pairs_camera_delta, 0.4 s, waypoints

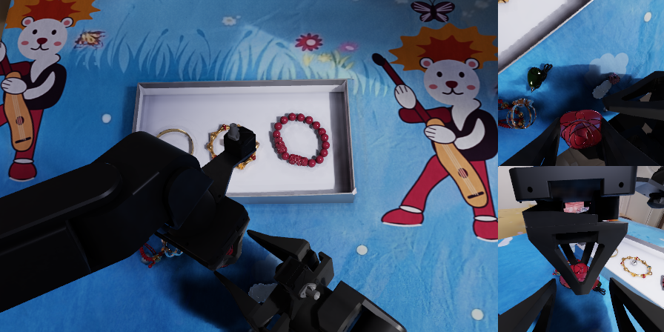R -10 103 603, -77 -48 43, 62 -73 29, 55. L -34 91 617, 29 50 82, 78 38 -50, 41. Camera 681, -5 -43 -90

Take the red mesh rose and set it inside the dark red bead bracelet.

R: position x=-4 y=+0 z=+4 rotation rx=-0.3 ry=-0.5 rz=+0.3 grip=+2 | L: position x=-10 y=-13 z=-4 rotation rx=+0.1 ry=+2.0 rz=+3.1 grip=-4
